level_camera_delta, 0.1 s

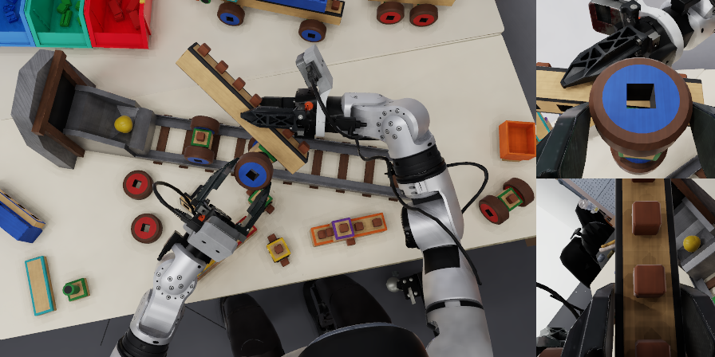R -24 610 243, -99 11 9, 14 74 66, 31. L -25 614 150, 59 -15 80, 79 33 -52, 51. Camera 822, 0 97 23, 100 0 0

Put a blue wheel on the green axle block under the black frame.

R501497500501499500469 L502502501500501499458
